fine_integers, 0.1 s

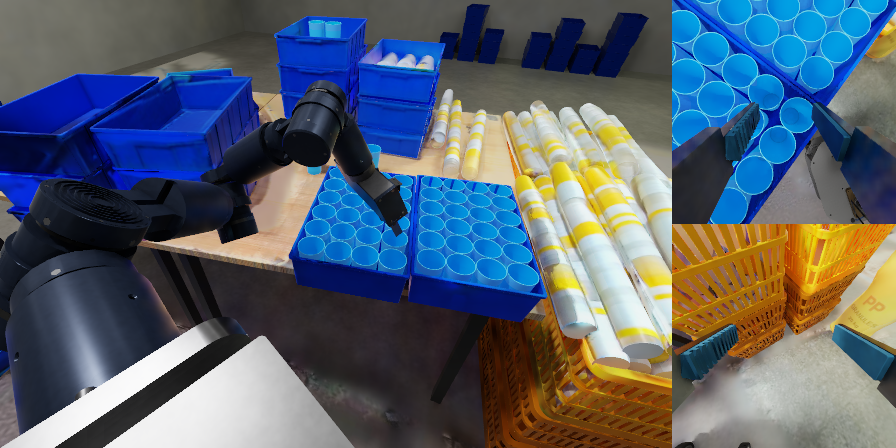R 645 -406 -56, 75 1 -67, -1 -100 -2, 92. L 554 363 202, 43 -17 -89, -29 -95 4, 50. Base. Head 48 41. Camera 123 60 645, 51 56 -66, 74 -67 0
64496,-40635,-5571,-28555,184,-12782,9164,55393,36315,20153,29173,-4240,6965,4992,0,0,0,8368,7153

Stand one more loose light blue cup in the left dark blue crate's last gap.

64488,-40653,-5573,-28560,189,-12782,9164,55483,36296,20691,29153,-4218,7055,5092,-1,0,4,8339,7152
